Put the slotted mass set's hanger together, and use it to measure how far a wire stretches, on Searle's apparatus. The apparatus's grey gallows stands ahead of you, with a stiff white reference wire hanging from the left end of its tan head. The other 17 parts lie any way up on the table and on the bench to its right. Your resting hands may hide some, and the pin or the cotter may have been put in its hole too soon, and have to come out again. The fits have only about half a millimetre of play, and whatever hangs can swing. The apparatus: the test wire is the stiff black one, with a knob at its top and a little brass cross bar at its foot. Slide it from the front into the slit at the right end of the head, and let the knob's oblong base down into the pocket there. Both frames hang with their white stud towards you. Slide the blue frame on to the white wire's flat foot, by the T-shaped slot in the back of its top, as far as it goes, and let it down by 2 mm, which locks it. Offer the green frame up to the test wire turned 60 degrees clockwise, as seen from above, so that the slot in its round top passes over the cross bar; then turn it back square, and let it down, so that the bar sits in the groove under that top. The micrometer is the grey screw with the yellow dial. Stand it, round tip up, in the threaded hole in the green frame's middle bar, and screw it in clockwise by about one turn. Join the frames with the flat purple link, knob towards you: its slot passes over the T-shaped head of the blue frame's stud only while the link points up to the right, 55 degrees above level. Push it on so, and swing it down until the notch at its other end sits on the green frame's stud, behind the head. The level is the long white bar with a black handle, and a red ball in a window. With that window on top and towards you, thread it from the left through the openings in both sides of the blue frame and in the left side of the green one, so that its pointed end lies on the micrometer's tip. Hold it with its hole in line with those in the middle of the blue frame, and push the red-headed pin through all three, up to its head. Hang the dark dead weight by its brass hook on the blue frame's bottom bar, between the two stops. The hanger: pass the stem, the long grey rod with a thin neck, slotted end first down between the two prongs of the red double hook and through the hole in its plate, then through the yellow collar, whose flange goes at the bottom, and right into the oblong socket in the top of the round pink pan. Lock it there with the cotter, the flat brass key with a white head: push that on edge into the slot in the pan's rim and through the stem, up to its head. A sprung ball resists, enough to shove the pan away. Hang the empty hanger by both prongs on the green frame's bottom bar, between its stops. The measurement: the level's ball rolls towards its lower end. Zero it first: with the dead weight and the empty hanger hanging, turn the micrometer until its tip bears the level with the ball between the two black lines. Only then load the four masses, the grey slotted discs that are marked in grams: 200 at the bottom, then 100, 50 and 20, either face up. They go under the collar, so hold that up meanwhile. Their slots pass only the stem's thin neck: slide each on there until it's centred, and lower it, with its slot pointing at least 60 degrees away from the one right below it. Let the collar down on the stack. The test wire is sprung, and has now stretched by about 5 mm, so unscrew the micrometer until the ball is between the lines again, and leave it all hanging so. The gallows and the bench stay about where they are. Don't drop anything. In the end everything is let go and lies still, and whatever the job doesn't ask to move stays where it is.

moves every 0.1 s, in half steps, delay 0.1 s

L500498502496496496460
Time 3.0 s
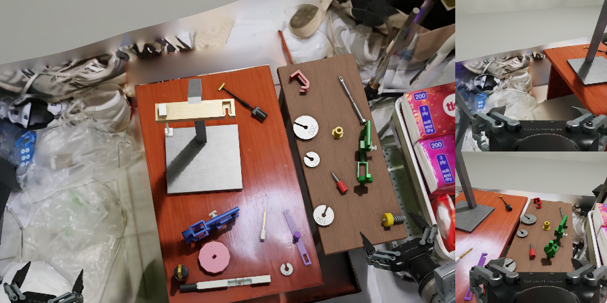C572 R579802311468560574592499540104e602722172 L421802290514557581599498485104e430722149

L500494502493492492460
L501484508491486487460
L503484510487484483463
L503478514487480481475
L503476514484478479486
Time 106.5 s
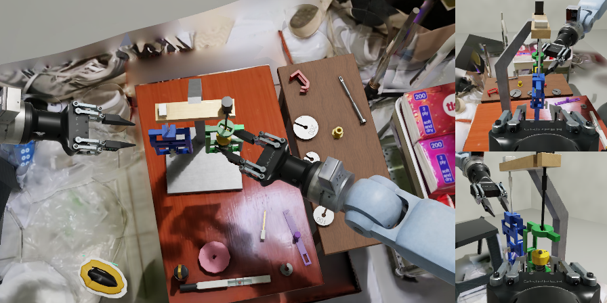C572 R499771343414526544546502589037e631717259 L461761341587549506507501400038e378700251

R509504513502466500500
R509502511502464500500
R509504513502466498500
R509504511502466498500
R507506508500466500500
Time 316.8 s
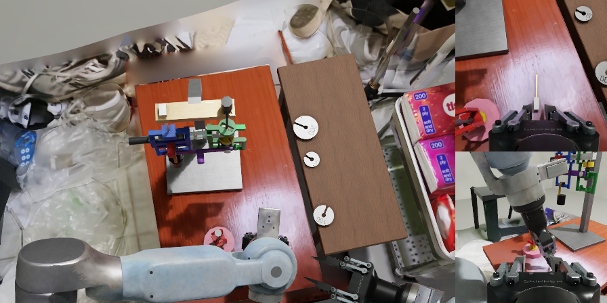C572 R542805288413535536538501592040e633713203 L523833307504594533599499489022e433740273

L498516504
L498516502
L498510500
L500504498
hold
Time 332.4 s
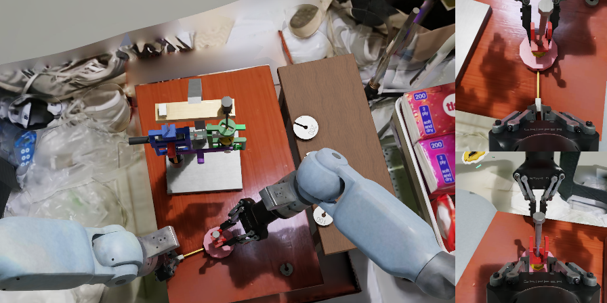C572 R497828304436571471461502592026e603744261 L476836295529595511536500407009e396695280

L504500502
L510500505
L516500505
L518500505
L518500505
L500500500
L500500500500500500493
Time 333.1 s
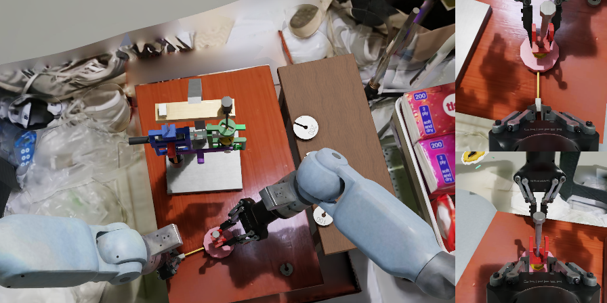C572 R497828304436571471461502592026e603744261 L477836295528595511536500407009e397695280

hold
L504500502
L504498502
L504498502
L504498502
L500498498500500502493
L496496494500500504493
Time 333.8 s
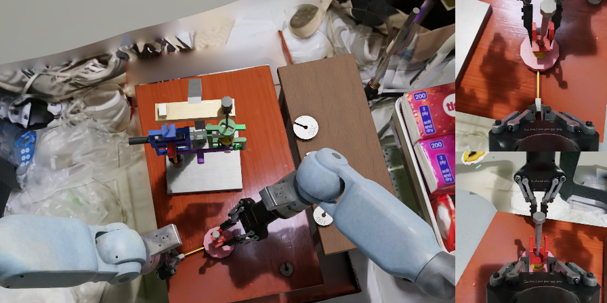C572 R497828304436571471461502592026e603744261 L476836295528596511536500407009e397695280

L500498496
hold
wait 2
L502500498
L504500498500500502493
L504500498
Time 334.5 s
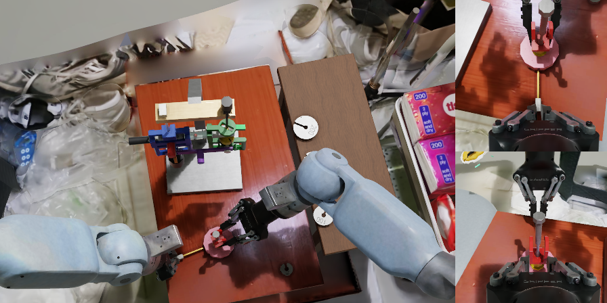C572 R497828304436571471461502592026e603744261 L476836295526596511536501407009e397695281

L506500498
hold
hold
L508500501
L514500503
L514500505
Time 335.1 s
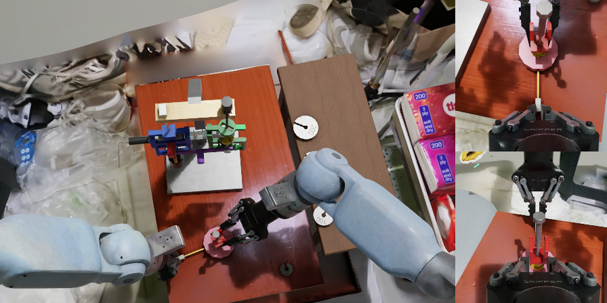C572 R497828304436571471461502592026e603745261 L477836295525596511536501407009e398695281

L517500507
L523498508e522492520
L500500500500500500493
L500500500
L494502498
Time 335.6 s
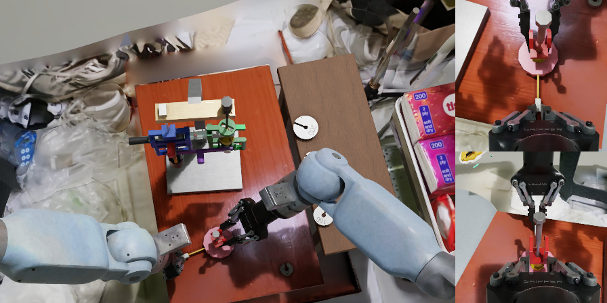C572 R497828304436571472461502592026e603745261 L478836295525596510536501407009e401695284

hold
hold
L500498500500498502493
L496496498
L496496496500498502493
L494496496498498504493e511486513
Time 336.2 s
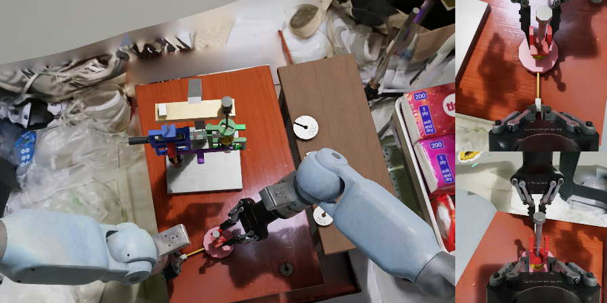C572 R497828304436571472461502592026e603745261 L477836295523597510537501407009e401694284

L496498498e513486513
hold
hold
hold
hold
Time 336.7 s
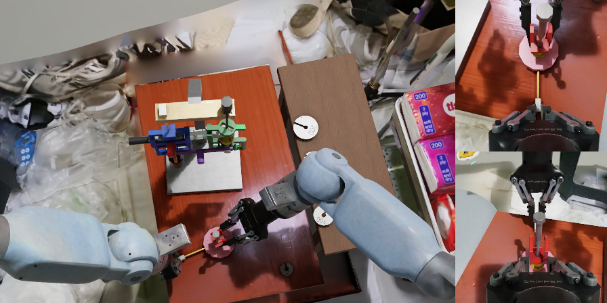C572 R497828304436571472461502592026e603745261 L477836295521597510538501407009e403693285

L500498500502502500493
hold
hold
Le509494507
Le509494507
hold
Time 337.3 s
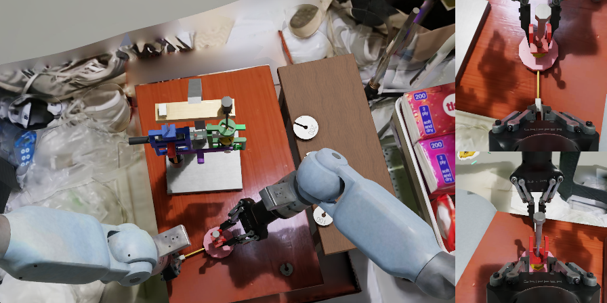C572 R497828304436571472461502592026e603745261 L477836295522597510537502407009e403692286

hold
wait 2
L498500500500500504493
L498502500
hold
Le509494507
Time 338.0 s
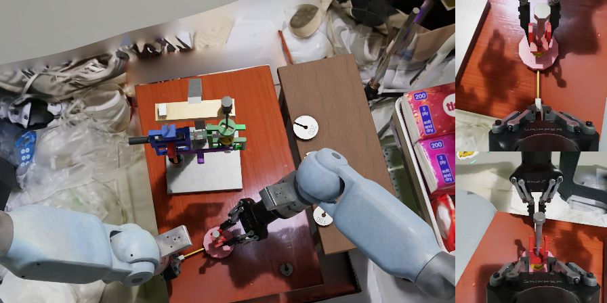C572 R497828304436571472461502592026e603745261 L476836295520597511537503407009e404692287

Le509494507
hold
hold
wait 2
L498500502498500502493
hold
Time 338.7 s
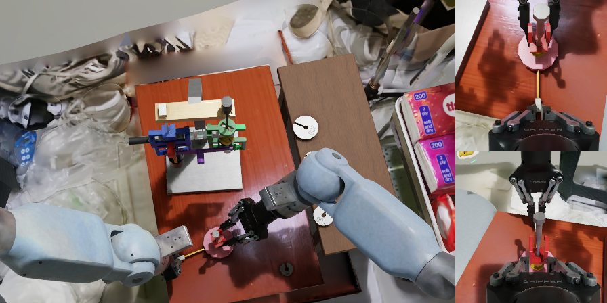C572 R497828304436571472461502592026e603745261 L476836294520598510537502407009e405691288

hold
hold
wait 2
L506500502
L510500503
L514500505
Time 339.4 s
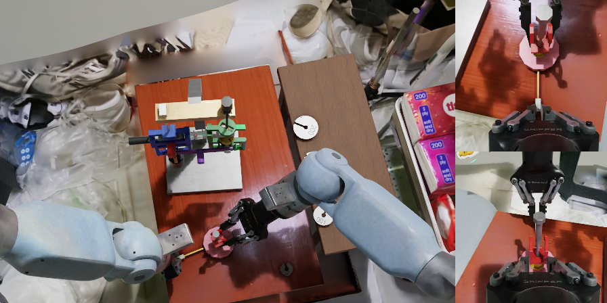C572 R497828304436571472461502592026e603745261 L477836295519598510537502407009e406691289

L514500505e521494514
L517500507e525492518
L515500507
L510500505
L513500507
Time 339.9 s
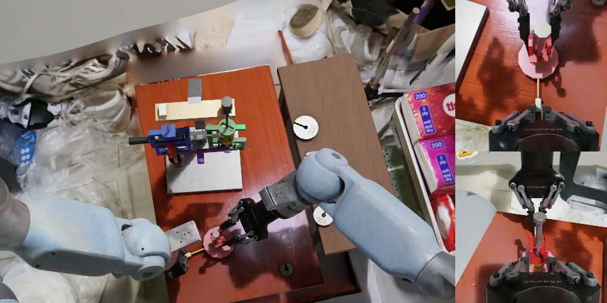C572 R497828304436571472461502592026e603745261 L480836296519598509537502407009e410690291

L517500507
L517500507e521496512
L515500507e523494514
L515500507
L515500507
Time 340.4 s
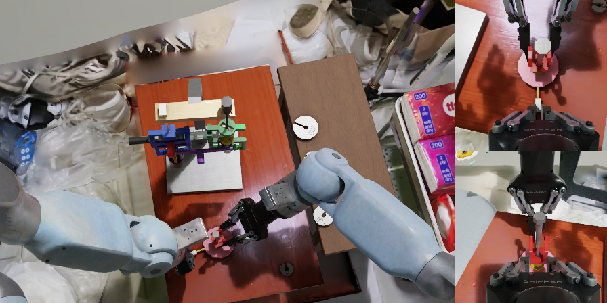C572 R497828304436571472461502592026e603745261 L483836297519598509537502407009e414690294

L515500507
L515500507
L515500507
L517500507
L517500507
